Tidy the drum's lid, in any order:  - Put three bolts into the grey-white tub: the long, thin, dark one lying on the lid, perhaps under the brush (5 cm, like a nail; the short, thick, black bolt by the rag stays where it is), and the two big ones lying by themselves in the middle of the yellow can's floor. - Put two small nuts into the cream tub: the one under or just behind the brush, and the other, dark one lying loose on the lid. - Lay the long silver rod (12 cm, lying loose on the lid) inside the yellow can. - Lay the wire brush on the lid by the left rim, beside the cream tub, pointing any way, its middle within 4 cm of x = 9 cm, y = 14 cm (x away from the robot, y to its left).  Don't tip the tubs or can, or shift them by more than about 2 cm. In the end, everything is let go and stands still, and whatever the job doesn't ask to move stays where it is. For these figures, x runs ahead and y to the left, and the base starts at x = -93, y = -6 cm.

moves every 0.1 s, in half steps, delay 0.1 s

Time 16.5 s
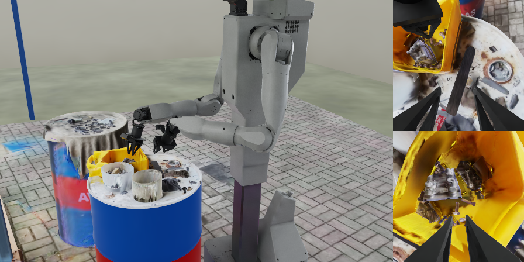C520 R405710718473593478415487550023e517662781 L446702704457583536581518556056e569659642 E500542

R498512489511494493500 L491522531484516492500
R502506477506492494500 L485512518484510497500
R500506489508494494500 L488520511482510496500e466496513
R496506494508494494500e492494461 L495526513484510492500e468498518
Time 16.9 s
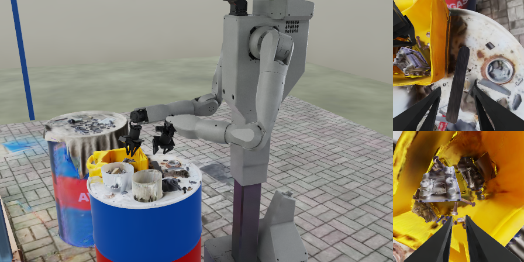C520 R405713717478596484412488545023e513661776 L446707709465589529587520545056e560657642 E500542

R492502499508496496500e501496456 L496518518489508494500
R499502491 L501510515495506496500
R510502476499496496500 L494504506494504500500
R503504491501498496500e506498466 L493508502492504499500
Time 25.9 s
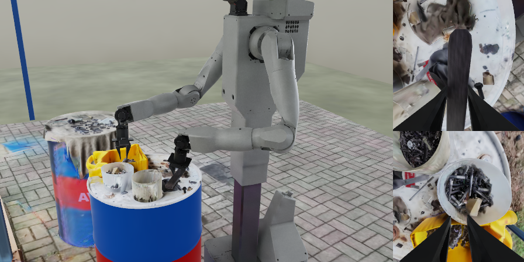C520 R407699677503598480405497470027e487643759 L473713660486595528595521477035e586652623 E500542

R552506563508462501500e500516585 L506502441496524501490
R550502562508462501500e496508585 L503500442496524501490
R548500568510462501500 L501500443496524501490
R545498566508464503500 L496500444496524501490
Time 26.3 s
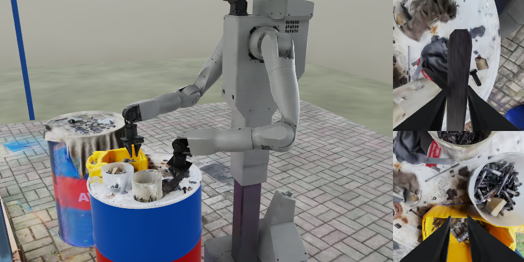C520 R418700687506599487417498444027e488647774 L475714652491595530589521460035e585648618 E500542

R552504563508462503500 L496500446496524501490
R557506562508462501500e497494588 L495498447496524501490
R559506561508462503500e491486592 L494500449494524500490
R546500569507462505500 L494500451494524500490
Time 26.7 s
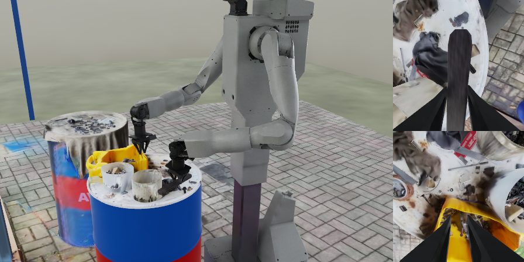C520 R428701698507599492435499424027e489648789 L475715645497595531581521445035e582645613 E500542

R536494568506464506500 L491502452496524501490
R544502562507462505500 L491502452496524501490
R551522554507460505500e496476573 L491504452496524501490
R551542554508462503500e495474570 L490502456496524501490e473474474
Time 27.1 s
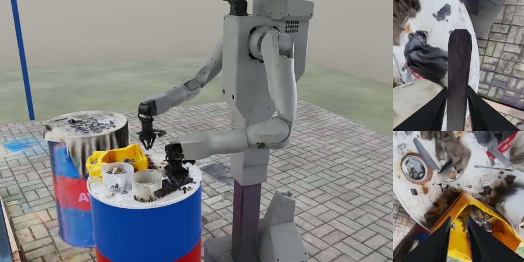C520 R435700709503600496458498409027e489645804 L474716639502595530570520431035e578642611 E500542

R528552542508470503500 L489504460495524502490e469470472
R502550526504480506500 L484502456493524502490
R502550513503484503500 L479500457493520502490
R516546508503486499500 L485502471495516502490e472476482
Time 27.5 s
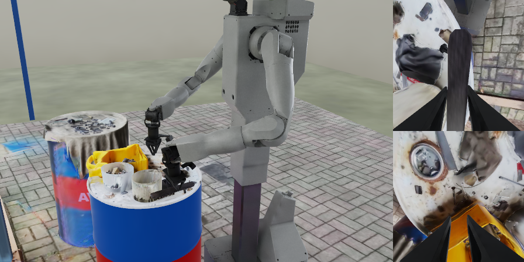C520 R439711716500600499476499403027e489643812 L474718634508595529557519420035e573638607 E500542

R511536504503490499500 L491504482496512501490e476472477
R505528504504494501500 L490498480496510501490
R506524502504494501500 L481490470494508504490
R508520501 L486494474495506502490e483476481
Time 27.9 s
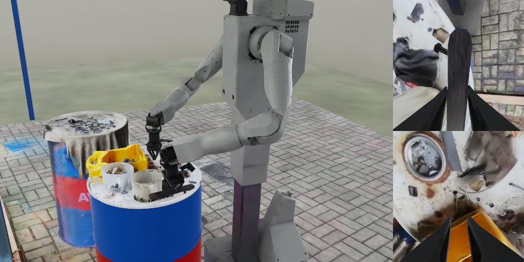C520 R440717717499600500483500401027e489643811 L473719634510596528550519416035e569635604 E500542

R508518501 L495500483496506501490e482472479
R506516502503496499500 L491496478495506502490
R508518503e496496499 L482490473494504504490
R508518503502496501500 L486494478497504503490e482476485
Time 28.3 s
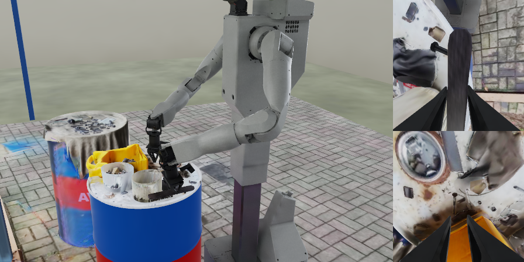C520 R440721716499600500485500401027e490644810 L472720633511596526547518413035e567631601 E500542

R505510504 L494500487e481472481
L490492480
L483486477
L488490485
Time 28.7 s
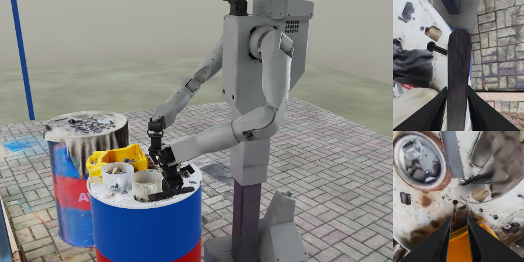C520 R442723716500600500487500401027e490644810 L472720632511596526545518413035e565628599 E500542

L495498490
L498500493
hold
hold
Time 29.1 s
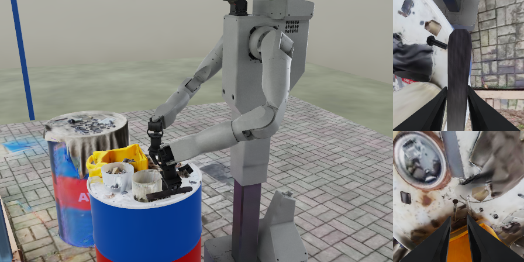C520 R442723716499600500487500401027e490644810 L471719631510596525545518413035e564627599 E500542

hold
R492506510501508498500
R485514520499514497500
R488512517499512497500
R497516508 L504506508497502497490e483476488
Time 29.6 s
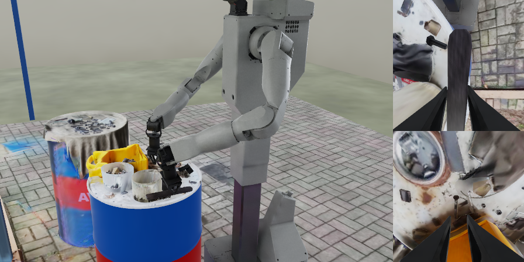C520 R439723718499600500482500402027e490644810 L471719630510596525545518413035e564627599 E500542

R508524503 L510510514495502496490e479474486
R508522503 L501502509
R508520501 L487492500497500503490
R510518497 L493496502
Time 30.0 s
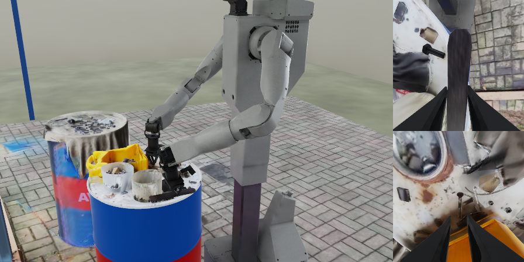C520 R438726720500600500479500402027e490644810 L473722633513597523544515411035e562625598 E500542

R510520497 L506506508498500499490e486482491
R509518499 L506506508e483478488
R509518499 L497500503
R507518498 L487496495
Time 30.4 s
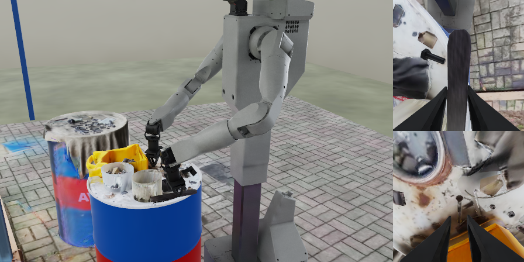C520 R438729719500600500479500402027e490644809 L475724634514597521543513411035e560623597 E500542

R507516498 L494502498
R509510499500498500473 L501504504500500500514e489488494
R509506499500498500473 L501502503498500499510e489486494
R508506496498498499486 L496496499500500500509
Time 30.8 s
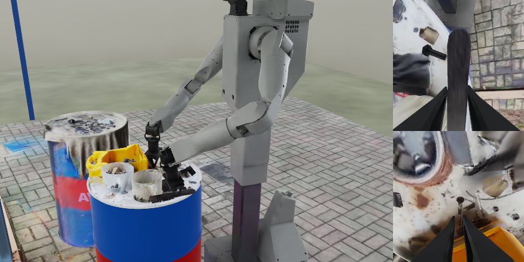C520 R438730720499600501480501402010e490645809 L475725635514597521543513411038e559622596 E500542

R510506497499500497495 L488492498
R510506497499500497495 L496496499
R508506496498500499495
R507506498 L504502501
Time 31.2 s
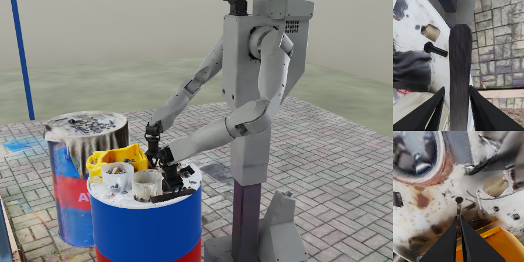C520 R438730720499600501480501402006e490645809 L473723634513597521544513411043e558621596 E500542

R508504496
R508506496
R507504498
R508504496
R508504496
R508504496
R508504496
R504478499 L501474496500500500505
R500452500 L502448494500500500505
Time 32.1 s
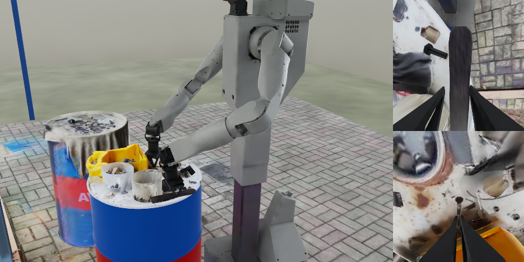C520 R438730720499600501480500402005e490645809 L474723635513597522544514411043e558620595 E500542

R493430495498510495495 L500458489
R479420493498522493495 L493480489
R478444497499518497495 L498496495e489480490
R482446492499516497495 L500492506497500501500e487476489
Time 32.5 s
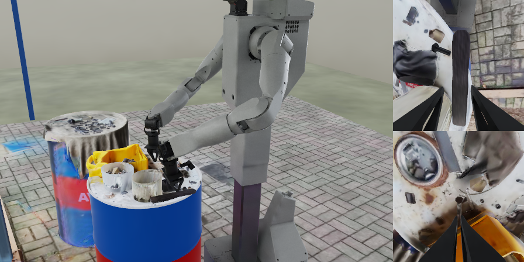C520 R439719717504600498472499404005e490644810 L474717634513597522544514411047e559617593 E500542

R487436489498522493495 L490476511497500503500
R484430486499524491495 L479464512496500505500
R476434472496526492495 L483468519496502505476
R469436462494530492495 L489472526496502505476
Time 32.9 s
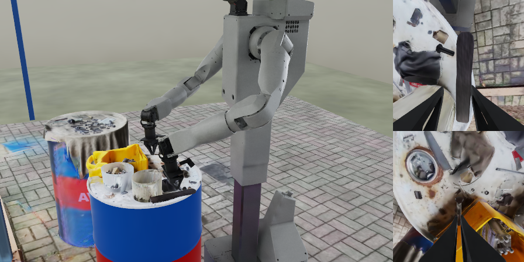C520 R436709716508600497457500410005e488642809 L472714636512597520544513411041e557614592 E500542

R476452464496522494495e469482479 L493480521497502503487e486480493
R472468458496522494495e466480469 L490484528e480482497
R460474452496528492495 L477480534496502505500
R456476461496524494495 L472480531495500507500
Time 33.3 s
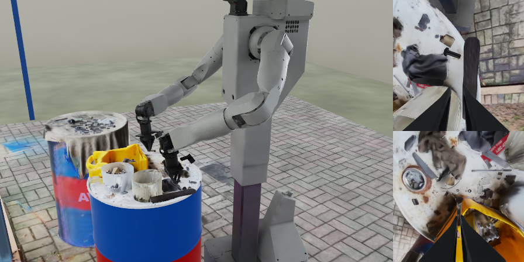C520 R432702707512599491442500418005e483641803 L472711640511598517543511410021e556612591 E500542

R467482450494522494495 L480488540498502506500
R466488439494526494495e477490443 L482492545496504505500
R465492443494524494495e476486447 L486492540497504503500
R458486443494522494495 L485494543497502503500
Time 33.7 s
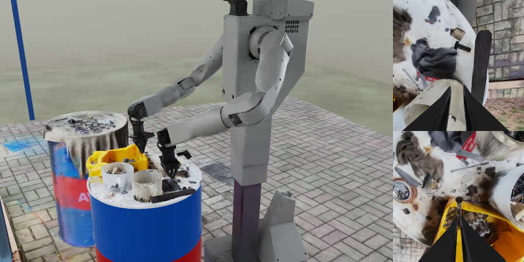C520 R425701698514598485428500430005e481640794 L467708645507599514543510410021e553613593 E500542

R455488440494526494495 L482500545496502505500
R460490444494524494495 L483500543
R466490439491524495495 L484500545497504503500
R461490436491526495495 L484500545495502502500
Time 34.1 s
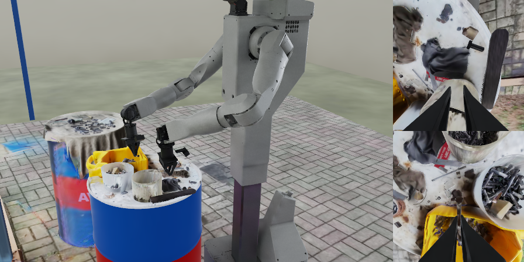C520 R418700687515596478418500443005e478639783 L464707653504599512542509410021e549615595 E500542

R465490443493524495495 L485500543497502503500
R466492439491524495495 L482498547498504506500
R463494436489528494495 L480500546496504505500
R467498448491524495495 L486500540495502502500
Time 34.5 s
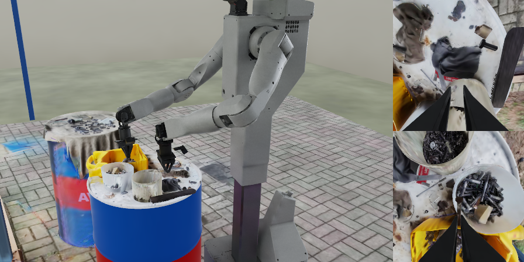C520 R410701676512595470409499460005e478638771 L461707660502599510541508409021e545617599 E500542

R474510448491522495495 L484500545496502505500
R470526447491528495495 L480500546496502505500
R477524458493524495495 L484502539497502503500
R491526465491518495495 L483500549496504505500
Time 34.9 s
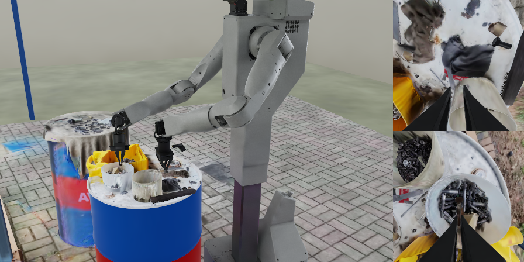C520 R403705667507593463403498477005e479637759 L457707668499600507540507409021e540619603 E500542

R492530470491520495495 L478502550494504506500
R491530484495514496495 L475502559494502506500e469524540
R500520489 L472500567496502505500e467526546
R498502493499500497518 L474504567496504505500
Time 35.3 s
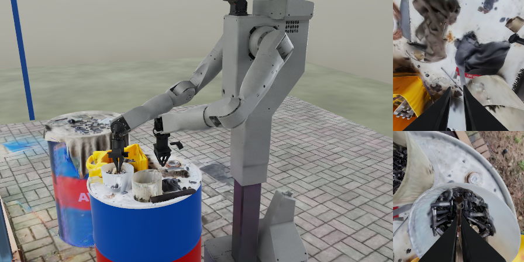C520 R402712662505591459401499488005e481636752 L452707677495600504539505408021e535622609 E500542

R493488495498500499518 L480512563494504504500
R492462518504494501515 L480514557494502506500
R491440539508488501500 L482514553495502507500
R487446542508488501500 L488512540
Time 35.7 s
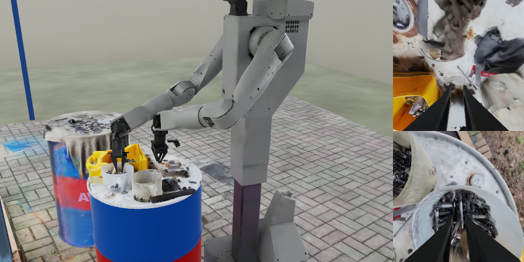C520 R403709662507591460401500484022e480636753 L447708688491600500537504407021e529625617 E500542

R479468565511490504500 L491516531497502503500
R484476575515486505500 L489522526495502502500
R487472578516482503500 L490526528495502502500
R489482556510488501500 L493516525e495516526
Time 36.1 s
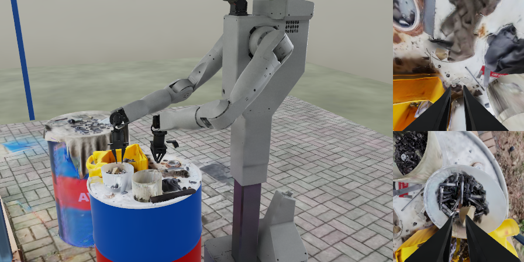C520 R402703673508595468403500475022e477636762 L445711693489599498537502407021e526628622 E500542

R487488557509490503500 L494518523499502504500e500518525
R487490567511486504500 L495528521497502503500
R492492578513482505500 L497536522497502503500
R488492557509488503500 L498524525
